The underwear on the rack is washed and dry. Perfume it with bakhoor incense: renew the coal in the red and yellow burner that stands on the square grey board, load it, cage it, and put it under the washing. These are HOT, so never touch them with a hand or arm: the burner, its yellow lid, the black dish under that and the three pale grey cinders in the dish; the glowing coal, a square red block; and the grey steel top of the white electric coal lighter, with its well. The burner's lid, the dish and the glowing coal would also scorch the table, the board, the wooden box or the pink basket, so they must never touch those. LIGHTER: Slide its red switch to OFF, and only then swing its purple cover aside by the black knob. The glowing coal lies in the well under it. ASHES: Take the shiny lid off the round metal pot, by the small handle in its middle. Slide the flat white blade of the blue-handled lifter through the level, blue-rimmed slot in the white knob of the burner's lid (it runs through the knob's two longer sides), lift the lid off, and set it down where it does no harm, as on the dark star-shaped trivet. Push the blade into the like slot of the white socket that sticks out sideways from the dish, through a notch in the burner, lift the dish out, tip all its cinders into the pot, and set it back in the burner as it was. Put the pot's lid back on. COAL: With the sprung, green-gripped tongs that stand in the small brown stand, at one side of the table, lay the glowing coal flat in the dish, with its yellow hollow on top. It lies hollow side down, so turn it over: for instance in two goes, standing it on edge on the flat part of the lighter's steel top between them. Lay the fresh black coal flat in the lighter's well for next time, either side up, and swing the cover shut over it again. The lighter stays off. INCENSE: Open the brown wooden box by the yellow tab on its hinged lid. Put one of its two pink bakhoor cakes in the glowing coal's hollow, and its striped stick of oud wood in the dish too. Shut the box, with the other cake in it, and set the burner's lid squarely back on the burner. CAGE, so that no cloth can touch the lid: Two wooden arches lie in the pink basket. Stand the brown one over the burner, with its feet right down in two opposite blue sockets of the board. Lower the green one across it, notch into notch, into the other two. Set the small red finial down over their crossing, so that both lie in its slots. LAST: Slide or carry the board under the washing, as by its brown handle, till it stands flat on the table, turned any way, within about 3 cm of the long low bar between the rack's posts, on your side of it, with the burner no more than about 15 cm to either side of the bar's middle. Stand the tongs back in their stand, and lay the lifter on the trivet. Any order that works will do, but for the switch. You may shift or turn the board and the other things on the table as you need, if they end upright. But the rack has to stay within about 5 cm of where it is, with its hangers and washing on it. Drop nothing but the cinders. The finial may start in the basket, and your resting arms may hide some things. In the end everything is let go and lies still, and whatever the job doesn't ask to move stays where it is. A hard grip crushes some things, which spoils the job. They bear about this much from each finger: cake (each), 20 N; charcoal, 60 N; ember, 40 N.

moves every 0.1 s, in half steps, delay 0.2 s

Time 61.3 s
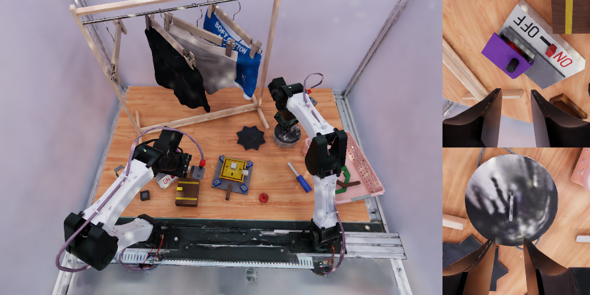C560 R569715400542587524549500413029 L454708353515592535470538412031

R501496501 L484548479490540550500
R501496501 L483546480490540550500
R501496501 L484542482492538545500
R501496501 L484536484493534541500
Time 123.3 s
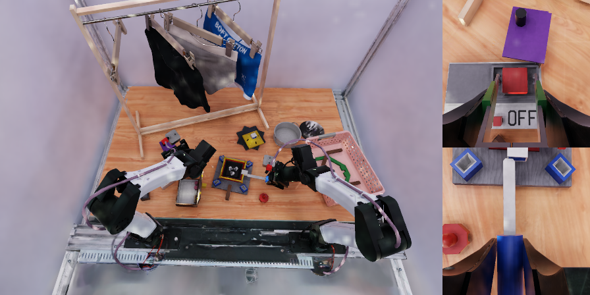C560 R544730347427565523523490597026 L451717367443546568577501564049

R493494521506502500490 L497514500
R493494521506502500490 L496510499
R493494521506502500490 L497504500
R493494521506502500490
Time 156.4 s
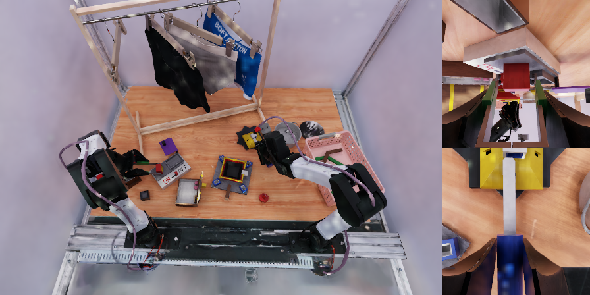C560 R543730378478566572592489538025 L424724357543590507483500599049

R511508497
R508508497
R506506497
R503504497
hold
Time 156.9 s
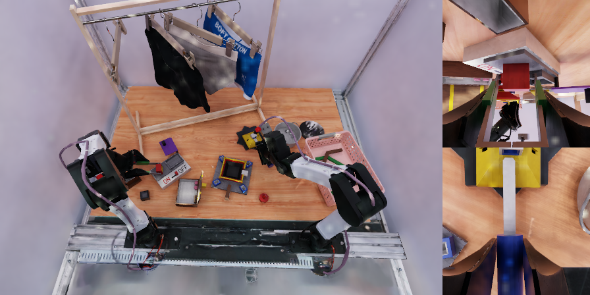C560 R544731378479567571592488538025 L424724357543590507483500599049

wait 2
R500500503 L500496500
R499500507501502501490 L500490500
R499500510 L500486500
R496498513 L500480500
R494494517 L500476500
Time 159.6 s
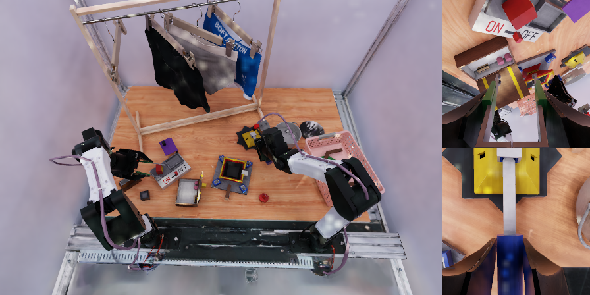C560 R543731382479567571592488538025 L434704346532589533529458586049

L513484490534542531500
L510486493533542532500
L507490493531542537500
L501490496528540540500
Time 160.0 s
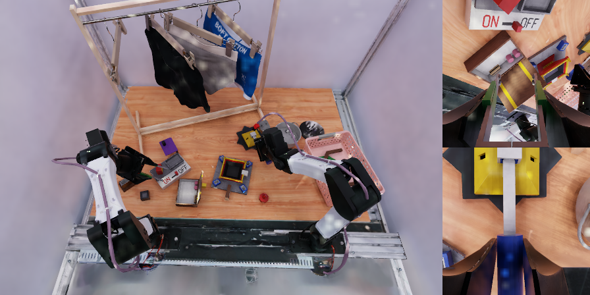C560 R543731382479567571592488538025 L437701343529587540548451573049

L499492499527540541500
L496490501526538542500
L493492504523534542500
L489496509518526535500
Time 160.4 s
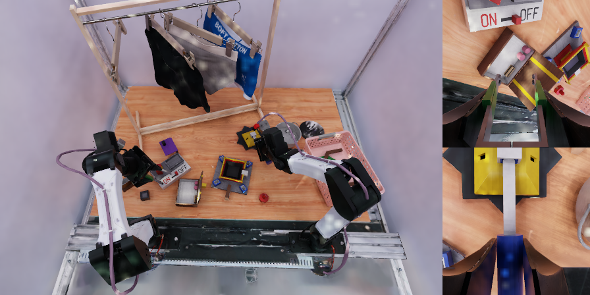C560 R543731382479567571592488538025 L441699340524586545569452555049

L487496510518524535500
L486496511518524538500
L487496516516520532500
L489492517517522537500
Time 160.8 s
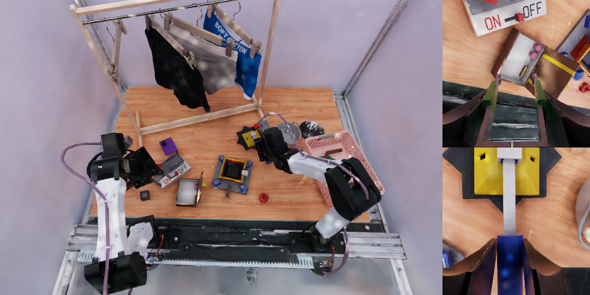C560 R543731382479567571592488538025 L442698337518586548582461540049

L486492520516524541500
L487492521514520534500
L482490524513510524500
L477490528511500514500
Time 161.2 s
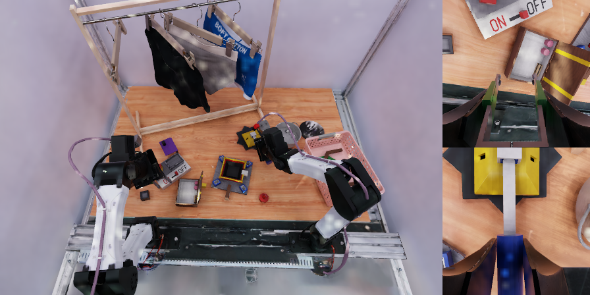C560 R543731382479567571592488538025 L444698336513586549592472525049

L482490530510498510500
L486490528510498507500
L487490530510498507500
L489490525508498506500
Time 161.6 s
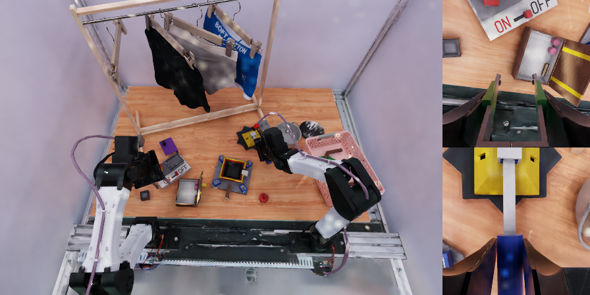C560 R543731382479567571592488538025 L442698336509586551594475525049

L492490520507500504500
L496492513
L500492508
L501492504
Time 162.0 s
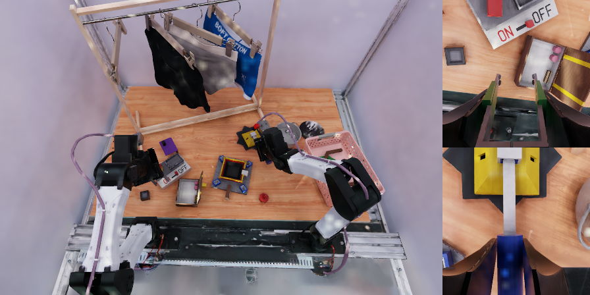C560 R543731382479567571592488538025 L441697338507584553594477524049

L501492501
L500494500
hold
hold
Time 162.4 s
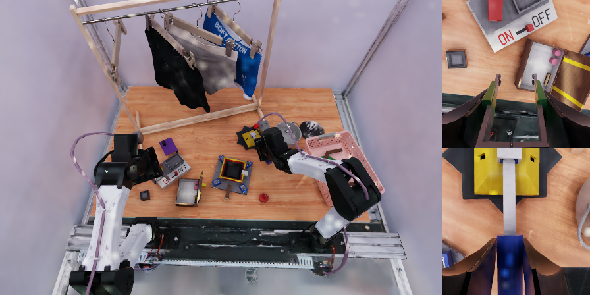C560 R543731382479567571592488538025 L441696339507584554594477524049

hold
R500500503 L504500496500510511500
R497500508 L506498494503520525500
R494500514 L506496494503528537500
R492502520 L503498494502530544500
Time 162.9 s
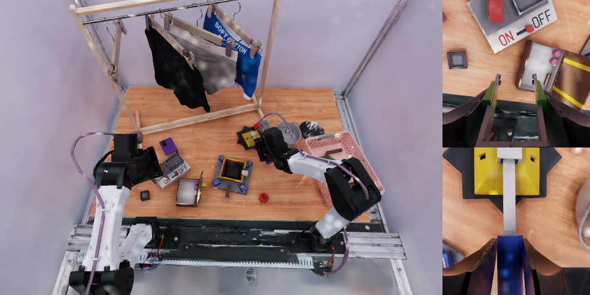C560 R543731382479567571592488538025 L441696339506584555596480520049

R496502516 L493500496499528547500
R499502507 L487502496496526550500
L483506497490526552500
L483508497489528554500
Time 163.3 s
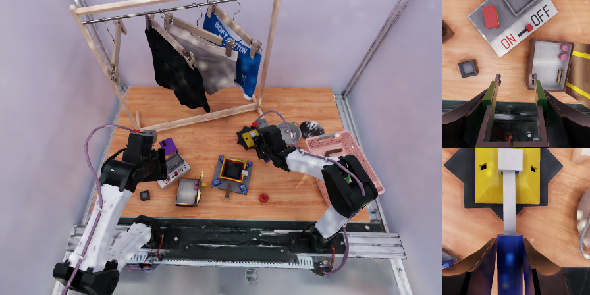C560 R542731385479567571592488538025 L444695340500583556600500500049

L482508499487528552500
L480508500486528554500
L479508501483530551500
L480506503482532552500
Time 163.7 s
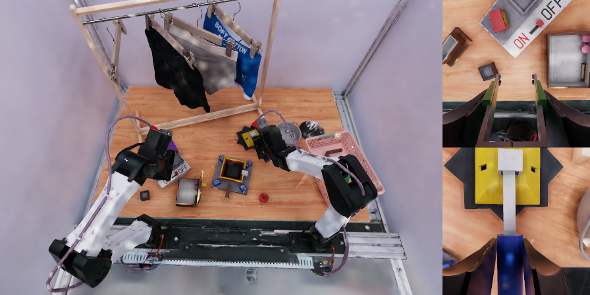C560 R542731385479567571592488538026 L445697341489585551596522484049

L480508503477532551500
L482510504476534550500
L482510507472534548500
L482510507470534547500
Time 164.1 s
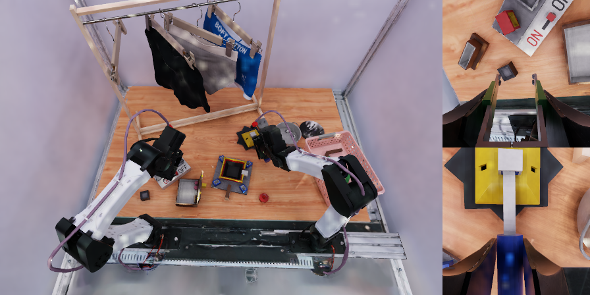C560 R542731385479567571592488538026 L445699344480587546586538466049

L483510509469536545500
L484510507466538542500
L484510507463538543500
L486510509462538541500
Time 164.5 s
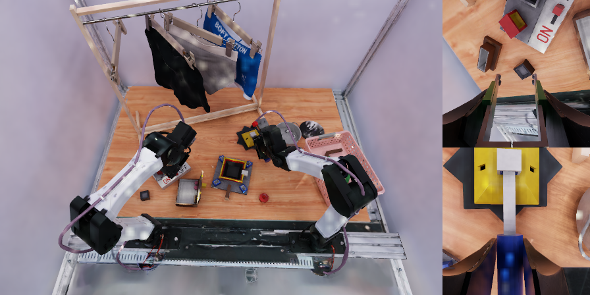C560 R542731385479567571592488538026 L445701347473588538574545450049

L487512510459540538500
L487514510458540537500
L487514510455540534500
L486514509452538534500
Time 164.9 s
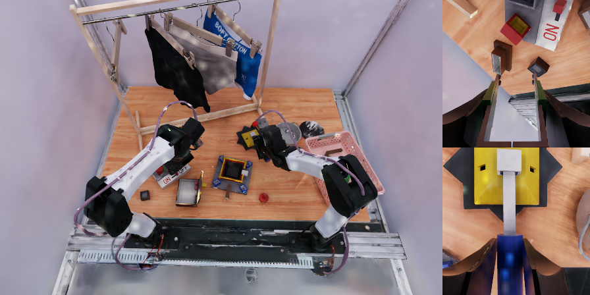C560 R542731385479567571592489538026 L447704353466589528555544429049

L486516506449538531500
L484516504448536530500
L483518503443536526500
L483520503441534523500
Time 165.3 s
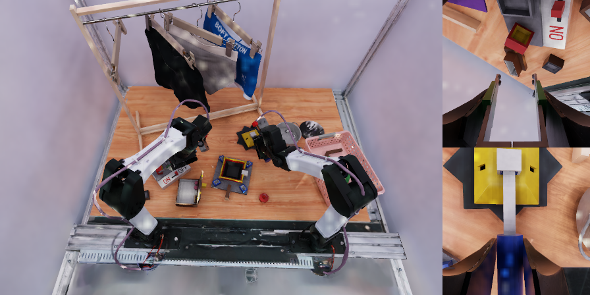C560 R542731385479567571592488538026 L448708358459589518536534413049

L482520499441530520500
L483518492445524516500
L482512484451520513500
L482508476460514511500
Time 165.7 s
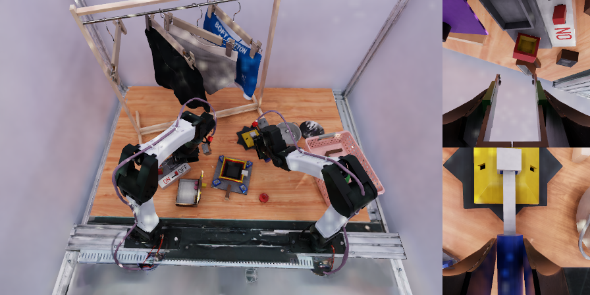C560 R542731385479567571592488538026 L448712363456589507524520405049

L480506472467510510500
L482508468472508511500
L480510469473506510500
L482512470475504511500
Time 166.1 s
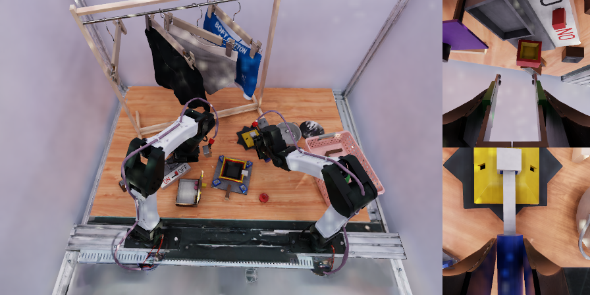C560 R542731385479567571592488538026 L448715364455589502518511402049

L483508469476502510500
L483504469480502509500
L483498469482500507500
L483496469483500509500
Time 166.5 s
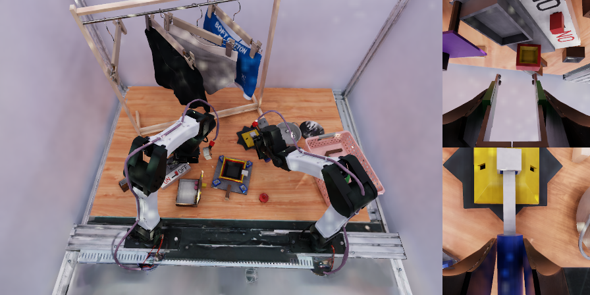C560 R542731385479567571592488538026 L448717364454589499516507402049

L483496469483500509500
L483496469483500509500
L483496469483500509500
L484496473486500509500
L487498479489500506500
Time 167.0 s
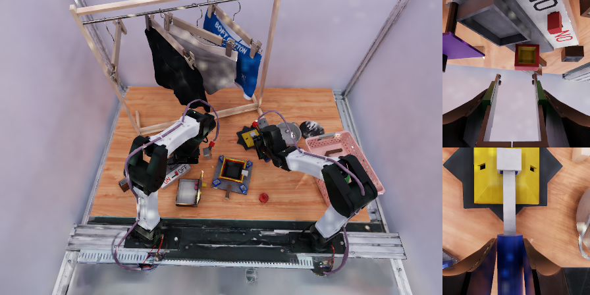C560 R542731385479567571592488538026 L448716363453588497516505401049

L490502484493500504500
L494502492
L497502497
hold
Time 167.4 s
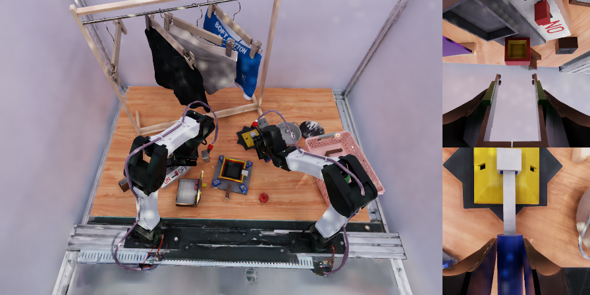C560 R542731385479567571592488538026 L446716360451587492516500401049

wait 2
R499500504 L501504504503498497500
R497502508 L501510504503496494500
R494500514 L501514504503496494500
R493500518 L503518506503498494500
R492498523 L506520508504500496500
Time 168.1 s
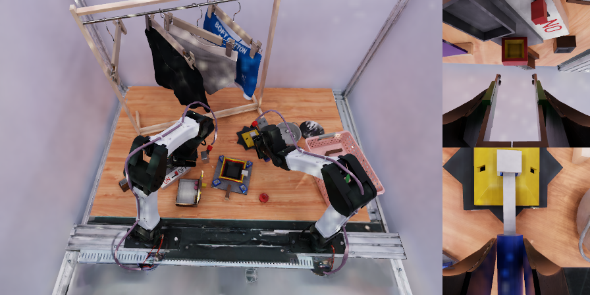C560 R541731386479567571592488538026 L445717360451587491518499402049

R492498523 L507520510504500496500
R494498514 L509520511506500497500
R497500506 L509522511506500497500
L507524510506500497500
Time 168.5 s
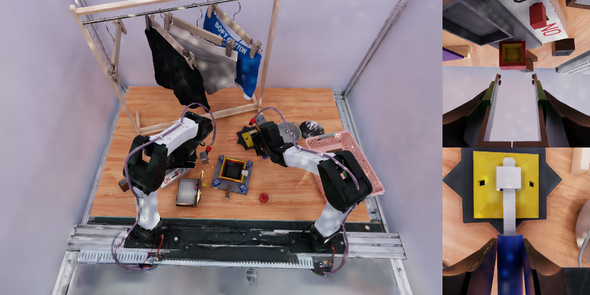C560 R540731390479567572592488537026 L445719360452587490518499402049

L507524510506500497500
L509522511506500497500
L509522511506500497500
L509522511
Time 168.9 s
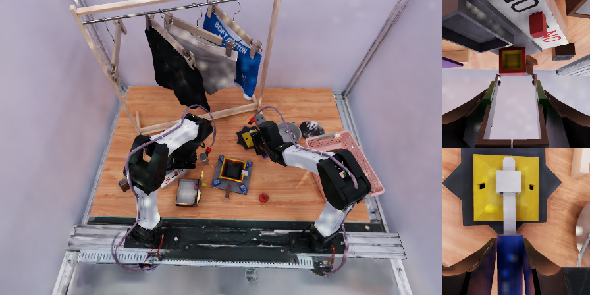C560 R540731390480567571592488537026 L445721359452587491518499402049

L507522510
L507524510
L506526508
L506522508
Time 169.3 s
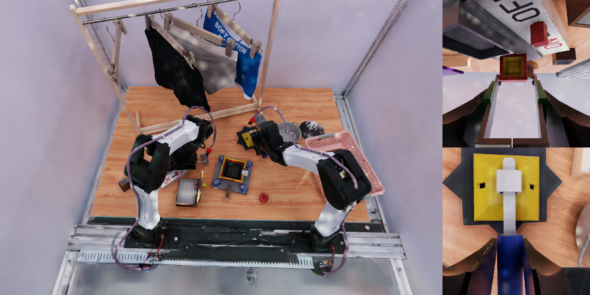C560 R540731389479567571592488538026 L445723360452587491518499402049

L507518510
L509512511
L507510510
L507508510
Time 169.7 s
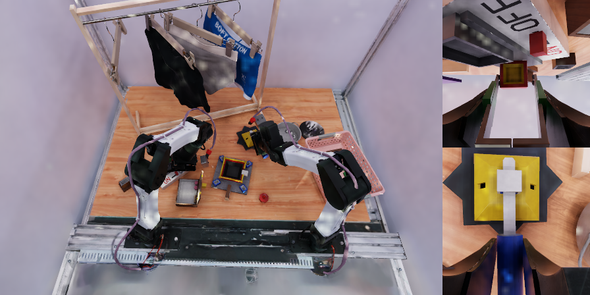C560 R540731389479567571592488538026 L445725359452587491518499402049

L506508508
L506506508
L504504507
L503502503
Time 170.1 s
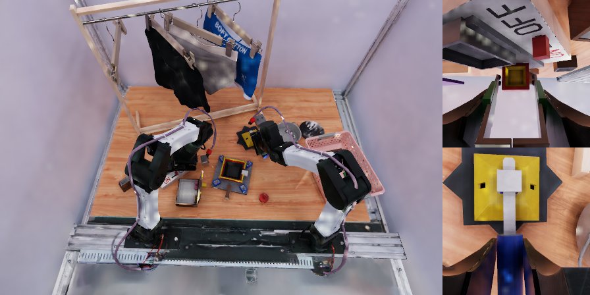C560 R540731389479567571592488538026 L445726360452588492518501402049

hold
hold
hold
hold
